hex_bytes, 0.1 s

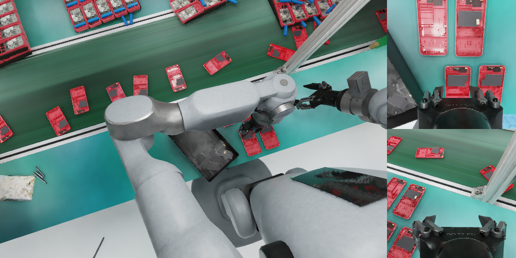R 388 694 273, -35 82 45, 79 1 61, 90. L 223 758 127, 6 99 -16, 95 0 32, 55. Camera 805, 0 98 19, 100 0 0

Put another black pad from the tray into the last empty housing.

8008008008008008001DF78870C79880B8318EE72C
